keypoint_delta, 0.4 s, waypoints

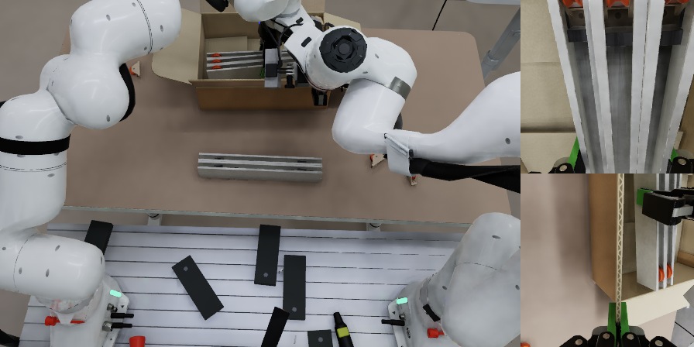R 125 831 633, -1 87 49, -2 -49 87, 4. L 11 949 775, -17 99 -3, 10 -1 -100, 64. Camera 1026, 0 90 43, 100 0 0

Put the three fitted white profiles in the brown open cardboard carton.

R501500500499497504499502496 L499512500495501540502500460
